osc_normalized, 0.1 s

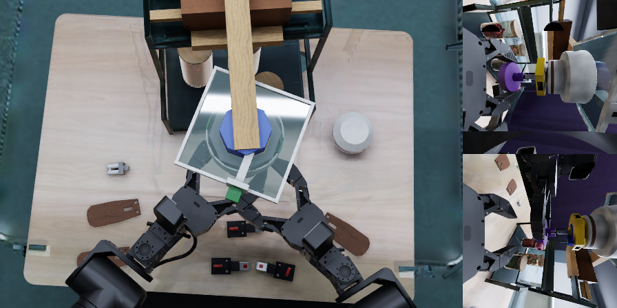R 351 26 120, 68 70 -21, 72 -70 0, 79. L 378 37 204, 79 -61 -9, -61 -79 0, 80. Camera 167 53 1206, 20 1 -98, 6 -100 0

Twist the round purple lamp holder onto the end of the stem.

[0.000, 0.000, 0.000, 0.000, 0.000, 0.000, -0.49, 0.002, 0.000, 0.002, 0.000, 0.000, 0.000, -0.20]
